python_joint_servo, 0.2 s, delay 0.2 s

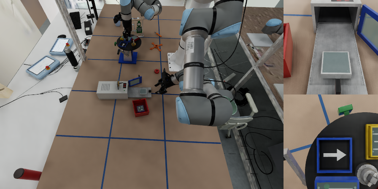R joints 40 -24 86 -115 116 77, 516 22 281, 0 0 -100, -30 -95 0, 56. L joints 8 -72 -121 -114 -39 -103, 267 396 62, 71 3 -71, 4 -100 0, 72. Camera 377 1107 1048, 1 -55 -83, -100 -3 1
right.servo_j([0.704, -0.424, 1.496, -2.004, 2.030, 1.339])
right.gripper.move(0.056)
left.servo_j([0.143, -1.262, -2.108, -1.985, -0.678, -1.793])
left.gripper.move(0.072)

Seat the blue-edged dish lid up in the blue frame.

right.servo_j([0.705, -0.418, 1.446, -1.983, 1.999, 1.329])
right.gripper.move(0.016)
